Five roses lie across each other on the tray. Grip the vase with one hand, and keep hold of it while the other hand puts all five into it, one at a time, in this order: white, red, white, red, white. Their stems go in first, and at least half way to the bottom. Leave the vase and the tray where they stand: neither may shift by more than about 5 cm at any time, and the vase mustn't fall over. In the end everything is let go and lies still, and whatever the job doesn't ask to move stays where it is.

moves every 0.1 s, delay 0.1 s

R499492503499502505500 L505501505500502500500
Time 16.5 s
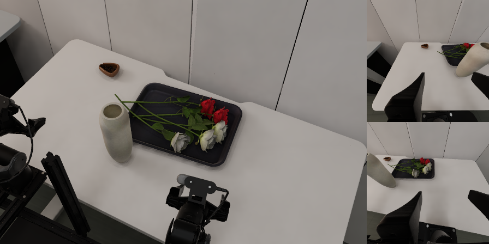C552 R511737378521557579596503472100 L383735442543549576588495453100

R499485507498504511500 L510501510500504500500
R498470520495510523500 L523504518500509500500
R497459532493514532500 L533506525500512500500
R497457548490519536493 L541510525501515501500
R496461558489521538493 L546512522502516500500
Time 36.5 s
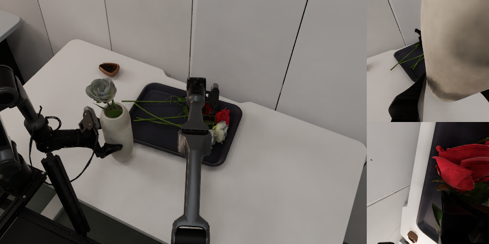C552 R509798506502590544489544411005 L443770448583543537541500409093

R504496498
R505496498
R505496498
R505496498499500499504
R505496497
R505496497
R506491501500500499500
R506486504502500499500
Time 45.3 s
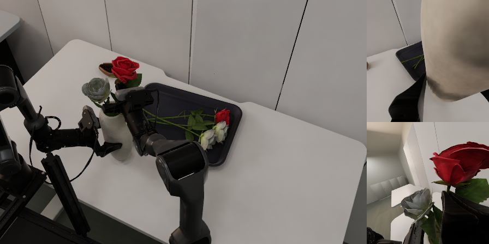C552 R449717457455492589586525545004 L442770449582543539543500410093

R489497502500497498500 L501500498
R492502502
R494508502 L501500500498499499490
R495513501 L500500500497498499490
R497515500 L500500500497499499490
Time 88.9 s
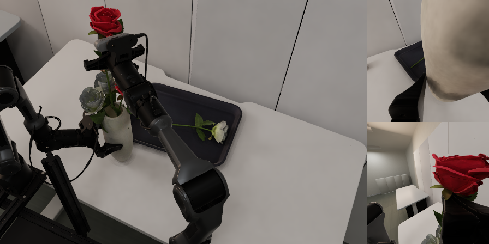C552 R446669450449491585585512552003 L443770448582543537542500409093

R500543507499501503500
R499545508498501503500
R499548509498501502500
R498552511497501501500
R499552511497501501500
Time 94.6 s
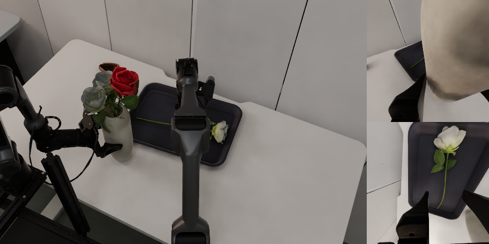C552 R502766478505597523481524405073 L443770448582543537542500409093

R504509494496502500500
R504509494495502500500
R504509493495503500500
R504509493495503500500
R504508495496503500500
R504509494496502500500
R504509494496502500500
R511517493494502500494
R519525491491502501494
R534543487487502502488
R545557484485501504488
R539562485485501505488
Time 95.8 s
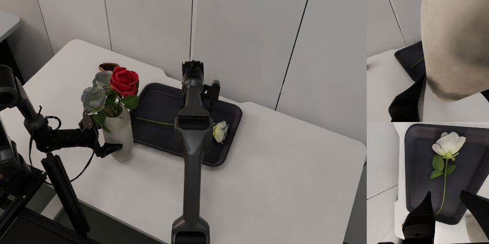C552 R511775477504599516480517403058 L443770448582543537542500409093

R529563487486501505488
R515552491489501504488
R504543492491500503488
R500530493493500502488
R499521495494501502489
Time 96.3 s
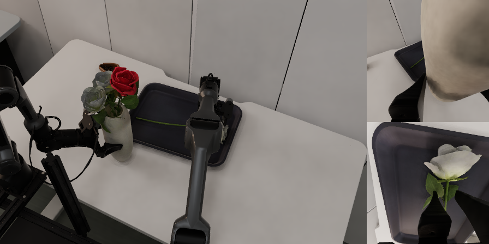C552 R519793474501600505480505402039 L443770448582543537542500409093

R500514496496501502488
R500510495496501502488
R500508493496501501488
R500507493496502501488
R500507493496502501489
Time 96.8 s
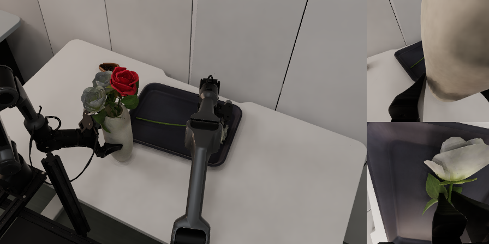C552 R519796475500600505481504402015 L443770448582543537542500409093

R500507493496502501492
R500507493496502501494
R500507493496502501495
R500507493496502501500
R500507493496502501500
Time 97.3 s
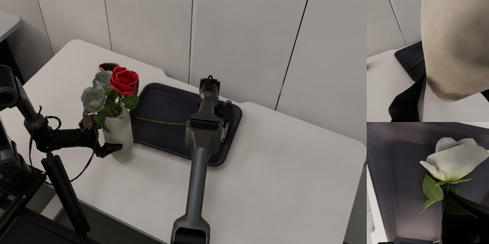C552 R519796475500600504480504402004 L443770448582543537542500409093

R500506494496501501500
R499506494497501501500
R499506494497501501504
R499506494
R499506494
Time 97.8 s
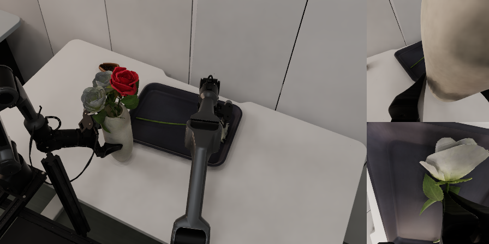C552 R518796474500600503480503402003 L443770448582543537542500409093

R499506494
R499506494
R499506494
R499506494
R500505495
R500505495
R500505495
R500505495
R500505495
R500505495
R500505495
R500505495
R500505496
R500505496
R500494496499500500500
R500483496501500500500
R501457501507497497500
R502432508513493494500
R505413525522484487500
R506407537527477481500
R503409541528472477500
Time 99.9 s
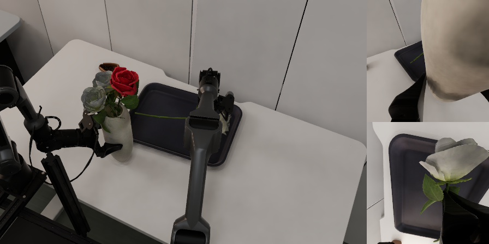C552 R519780474505599511487512402004 L443770448582543537542500409093

R500411542528470476500
R496408541528469476500
R494403540528468476500
R488399538528468475500
R484397534528468474500
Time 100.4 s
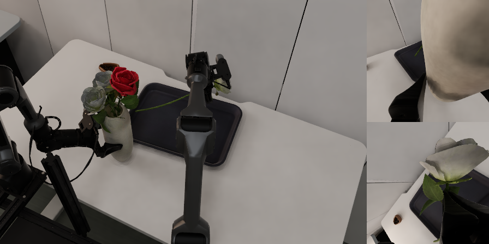C552 R519751488520587545532537413004 L443770448582543537542500409093

R479399529527469474500
R477400524526470474500
R480415518522477478500
R484429512519483483500
R491449507514490489500
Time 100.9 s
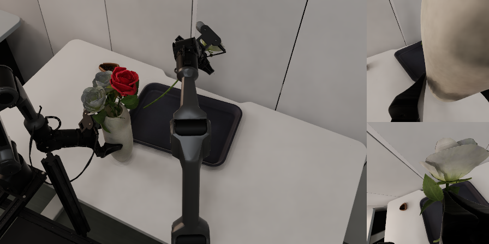C552 R511722497520566573573539444004 L443770448582543537542500409093

R495462505511494494500
R497468504509496496500
R497469503509497497500
R497469503509497497500
R497470503509497498500
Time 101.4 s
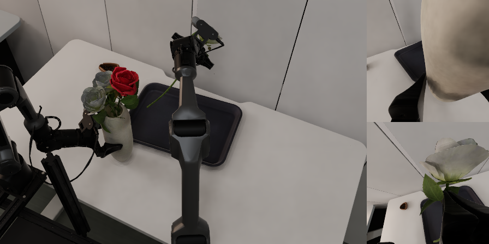C552 R510720498520564575576538448004 L443770448582543537542500409093

R497470503509497498500
R497470503509498498500
R497470503509498498500
R497470503509498498500
R497470503508498498500
R497470503508498498500
R497471503508498498500
R497475502507498498500
R497476502507498498500
R497476502507498498500
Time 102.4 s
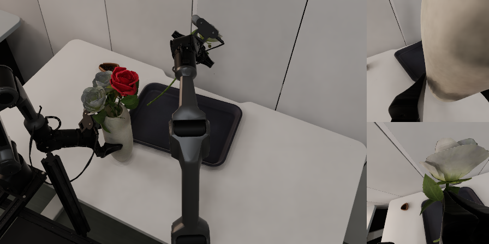C552 R510718498520562576577538448004 L443770448582543537542500409093

R497476502507498498500
R497476502507498498500
R497476502507498498500
R497477502507498498500
R498481501506498499500
R499487501504499499500
R500493501
R500497500
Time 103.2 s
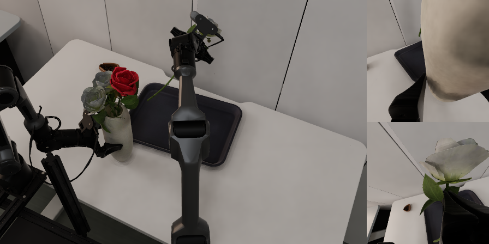C552 R510713499519558579578540451004 L443770448582543537542500409093

R500497500
R500497501
R500497501
R500497500
R499497500
R499497500
R500497500
R500497500
R500497500
R494487499503497500500
R489477498505495499505
R477455494509491498500
R467437491513488498500
R460425486516486498500
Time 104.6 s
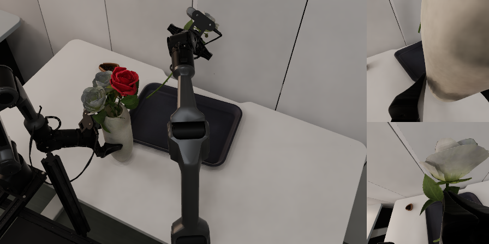C552 R506706498516553583581541458004 L443770448582543537542500409093

R459422483517485498500
R460426481517485497500
R460430480517485497500
R461434477517485496500
R461436475517485496500
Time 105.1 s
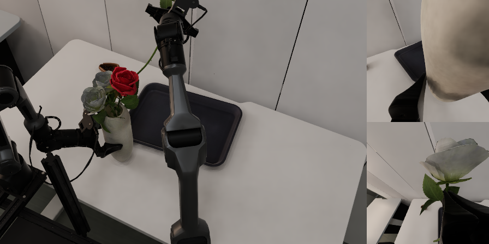C552 R488673490498531595589543488004 L443770448582543537542500409093

R462440473516485495500
R462444471515485494500
R462450468514485492500
R462453467514485491500
R462459465513485490500
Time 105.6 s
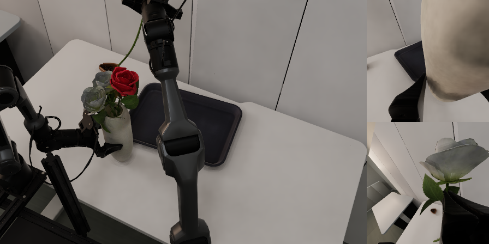C552 R474653480482514597593535512004 L443770448582543537542500409093

R461464463512486489500
R461472462510486488500
R461478462508485486500
R461487462506485485500
R461494462504485483500
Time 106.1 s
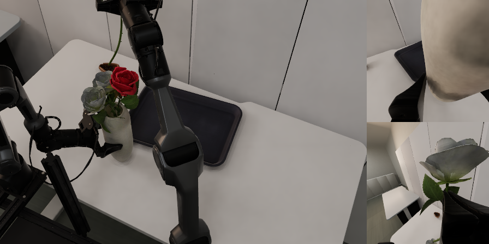C552 R458640465464504593592515535004 L443770448582543537542500409093

R462501462503485483500
R463506464502485482500
R469517472501487485500
R474528480500489488500
R481538491499493493500
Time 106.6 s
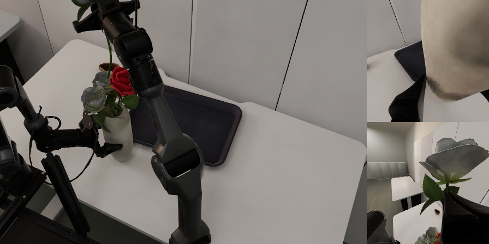C552 R444640450448509585585493553004 L443770448582543537542500409093

R486540498499496497500
R490540501
R492539501500499502500
R495537497502499504500
R498535495503499505500
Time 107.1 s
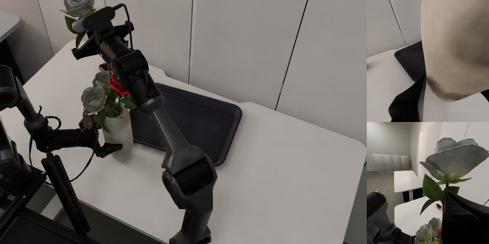C552 R439660448444513582581489557004 L443770448582543537542500409093

R501533492505499506500
R503531490506499506500
R503531489507499506500
R503532489507499506500
R502535490507500506500
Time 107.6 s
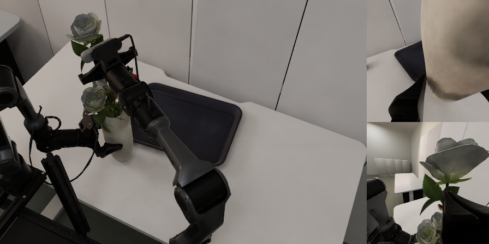C552 R441674444443504582582490557004 L443770448582543537541500409093

R502537491506499506500
R501539494505500505500
R500541496503500504500
R500542501500501503500
R501544506498501502500
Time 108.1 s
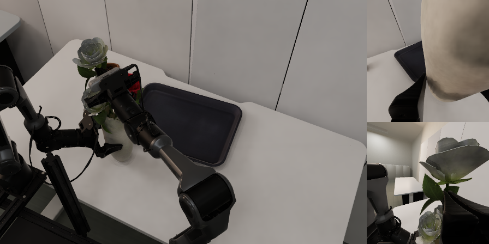C552 R442688441443495582582490557004 L443770448582543537541501409093

R499543510496501501500
R497542511495501501500
R497543512493501499500
R497550513490501498500
R497551511489501497500
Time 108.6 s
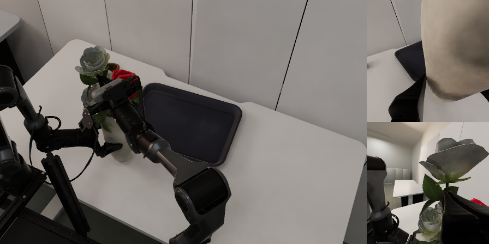C552 R441694442443489582582490556004 L442770449582543538543499410093

R498551510488501496500
R500529507493501498500
R501516505495501499500
R501514504496501499500
R501513504496501499500
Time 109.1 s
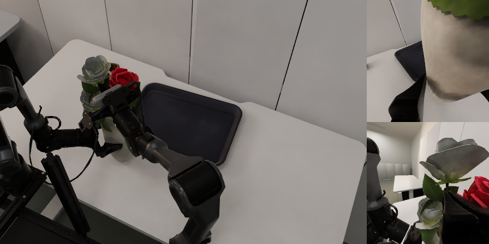C552 R440705444443497582582492556004 L442770449582543538542500409093

R501514504496501499500
R501513504496501500500
R501513504496501500500
R501513504496501499500
R501513503496501499500
R501513503496501499500
R501513504496501499500
R501513504496501500500
R501513504496501500500
R498513501496501500537
R495513498496501499537
R493513496496501499525
R495513496496502499506
R501512493496502499500
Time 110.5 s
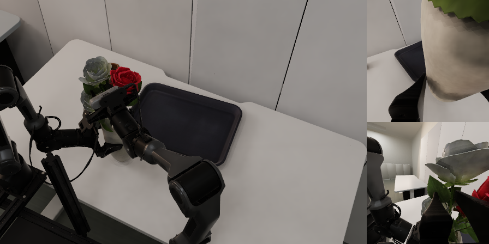C552 R438705442443497582582492557039 L443770449582543538542500409093

R506511489497501499500
R517509479497502499500
R524506469497502499500
R532504460493502496500
R537504456488502493500
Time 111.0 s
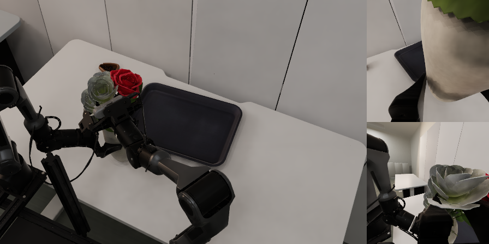C552 R445706432445500583583492555040 L443770448582543537541500409093

R547513463481503493520
R554524471477505494520
R559533481476510495523
R561537487477514495514
R548531492482514495512
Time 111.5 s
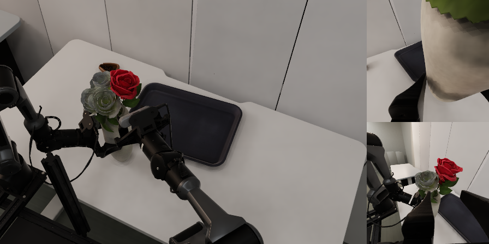C552 R467711421454524585588499548071 L443770448582543537541500409093

R535525494486512497506
R519516496491508498500
R510511498495504499500
R504508499497502499500
R502507499
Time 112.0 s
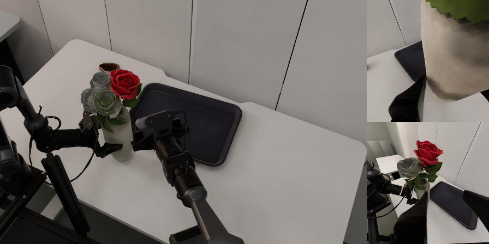C552 R476716420463534587592500539076 L443770448582543537541500409093

R501507500497501500500
R501507499497501500500
R501506499
R501506500
R501506500
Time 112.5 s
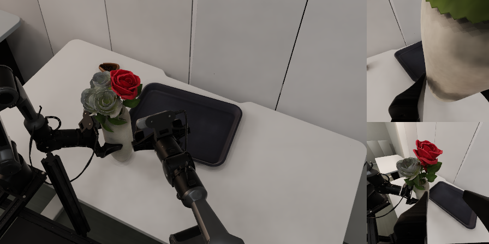C552 R476716420464534587592500538076 L443770448582543537541500409093

R500506499
R500506499
R500506500
R500506499
R500506499
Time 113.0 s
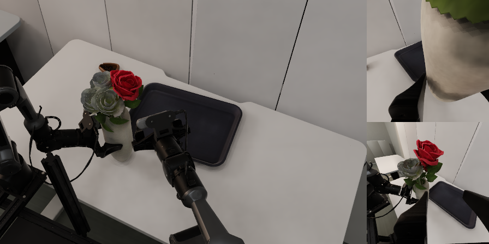C552 R476716420464534587593501538076 L443770448582543537541500409093

R500506499
R500506499
R500506499 L500500500500500500514
R500506499 L500500500500500500507
R500506499 L500500500500500500506
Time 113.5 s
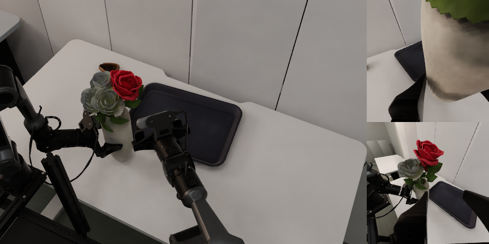C552 R476716420464534587593501538076 L443769449583541538541500409098

R500505500 L498505499
R500504500 L497508498499500503500
R500503500 L497507498499500503500
R500503500 L493506497499500504500
R500502500 L489505495498500505500
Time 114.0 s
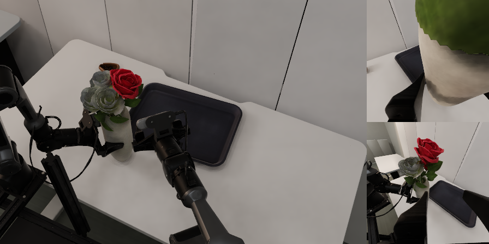C552 R476717420464535586592501538076 L444767449584539538541500409099

R500502501 L479504490497500508500
R500502501 L469506485495500511500
L458503481494500514500
L452500478493500515500
L457504481493500514500
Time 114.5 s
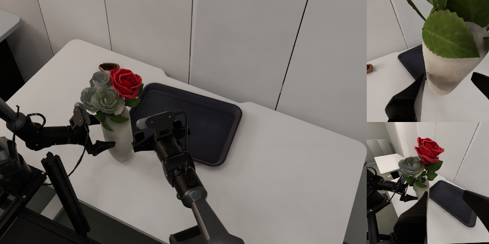C552 R476717419464535586592501538076 L436761445583541537541500409099

L463510484494500514500
L476514489495500511500
L484515493496500509500
L490514496497500506500
L493513497497500505500
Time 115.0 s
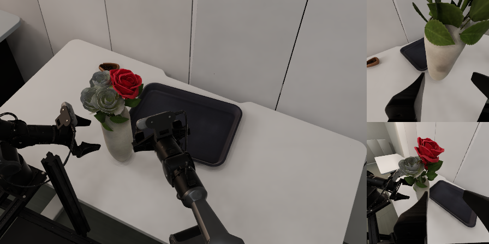C552 R476717419464535586592501538076 L427759441579549535541500409099

L493513498497499505500
L493513498498499505500
L493513499498499505500
L493513498498499505500
L494512498497500505500
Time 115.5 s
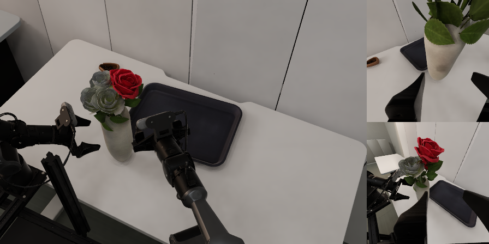C552 R476717419464535586592501538076 L427759441579550536541500409099

L494512498498500505500
L494512498497499505500
L494512498498499505500
L493512499498499505500
L494512498498500505500
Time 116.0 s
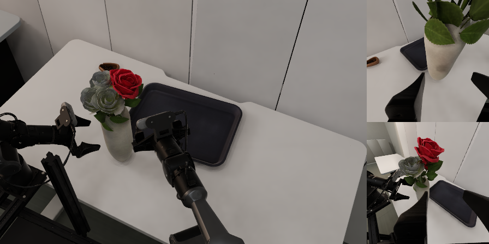C552 R476717419464535586592501538076 L427759441579550536541500409099

L494512497497500505500
L494512498497500505500
L494512498497500505500
L493512498498499505500
L493512498498499505500
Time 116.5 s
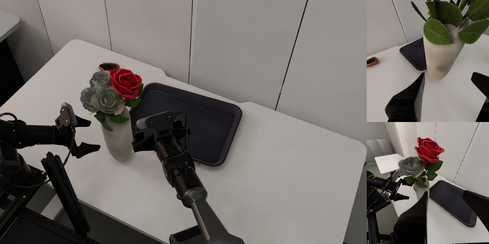C552 R476717419464535586592501538076 L427759441580550535540500408099

L493512499498499505500
L494512498497500505500
L494512497497500505500
L494512498498500505500
L493512499498499505500
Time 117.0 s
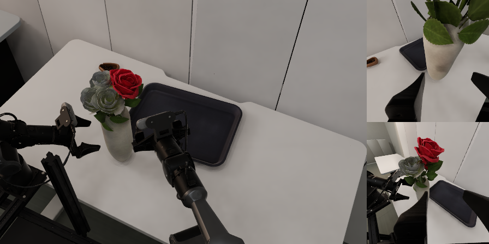C552 R476717419464535586592501538076 L427759441580550535540500408099

L493512499498499505500
L493512499498499505500
L493512499498499505500
L493512499498499505500
L493512499497499505500
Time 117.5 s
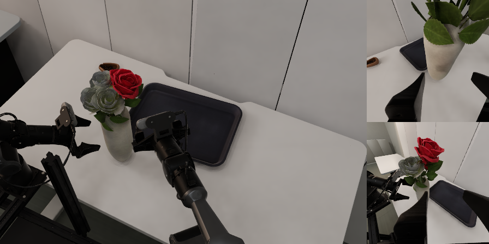C552 R476717419464535586592501538076 L427759441579550535540501408099

L493512498497499505500
L494512498497499505500
L494512498498499505500
L494512498498499505500
L494512498498500505500
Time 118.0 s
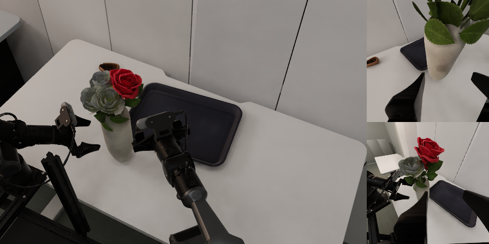C552 R476717419464535586592501538076 L427759441579550536541500409099

L494512498497500505500
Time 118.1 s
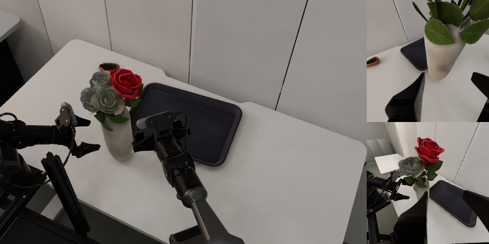C552 R476717419464535586592501538076 L427759441579550536541501409099

done
